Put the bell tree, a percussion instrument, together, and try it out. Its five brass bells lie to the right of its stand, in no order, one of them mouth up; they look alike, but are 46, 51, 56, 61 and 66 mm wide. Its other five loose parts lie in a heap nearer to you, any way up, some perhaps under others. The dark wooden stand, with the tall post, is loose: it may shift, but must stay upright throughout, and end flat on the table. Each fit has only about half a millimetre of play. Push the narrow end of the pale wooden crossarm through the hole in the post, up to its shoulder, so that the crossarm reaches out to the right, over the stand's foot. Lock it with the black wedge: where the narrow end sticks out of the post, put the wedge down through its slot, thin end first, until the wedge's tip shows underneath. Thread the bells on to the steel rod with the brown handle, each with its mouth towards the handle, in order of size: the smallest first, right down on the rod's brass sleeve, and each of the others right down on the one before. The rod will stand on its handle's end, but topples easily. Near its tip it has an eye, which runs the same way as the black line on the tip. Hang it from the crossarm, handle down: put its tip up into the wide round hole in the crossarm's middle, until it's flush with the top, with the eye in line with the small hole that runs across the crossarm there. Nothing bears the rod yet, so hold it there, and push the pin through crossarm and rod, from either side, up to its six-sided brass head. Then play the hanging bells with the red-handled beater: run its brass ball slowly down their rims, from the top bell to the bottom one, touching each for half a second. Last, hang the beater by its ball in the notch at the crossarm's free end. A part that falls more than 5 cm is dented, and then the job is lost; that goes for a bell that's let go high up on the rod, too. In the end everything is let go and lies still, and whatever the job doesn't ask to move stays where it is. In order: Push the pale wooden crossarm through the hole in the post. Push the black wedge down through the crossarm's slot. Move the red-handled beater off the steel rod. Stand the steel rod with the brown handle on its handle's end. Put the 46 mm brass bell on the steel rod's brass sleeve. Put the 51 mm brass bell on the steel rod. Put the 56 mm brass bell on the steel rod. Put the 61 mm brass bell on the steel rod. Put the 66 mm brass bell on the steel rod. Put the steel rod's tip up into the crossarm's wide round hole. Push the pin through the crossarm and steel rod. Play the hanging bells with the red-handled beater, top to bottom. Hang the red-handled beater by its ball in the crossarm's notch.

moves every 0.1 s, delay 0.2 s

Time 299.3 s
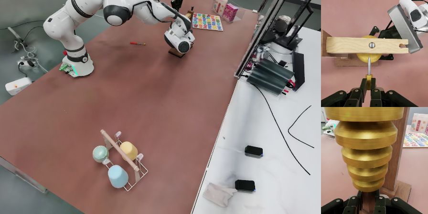C553 R549694559508542591600498492023e450595474 L535649565508597475444484419013e533556698

hold
hold
hold
hold
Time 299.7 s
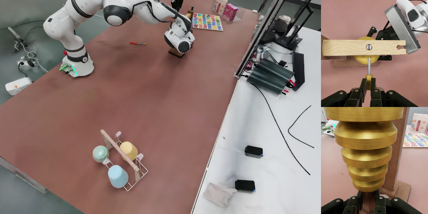C553 R549694559508542591600498492023e450596474 L536650564507597475443484419013e535557697

hold
R500501499 L500499500
R500502499 L501499500500499500490
R500502499
R500502499
R500502499
R500502499
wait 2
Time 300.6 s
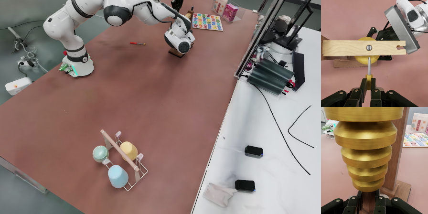C553 R549694559508542590600498492023e450596474 L536649564507597475443484419013e535557697

L501500500
hold
L502500499
L502501499
L502501499
L501501498
L501500498
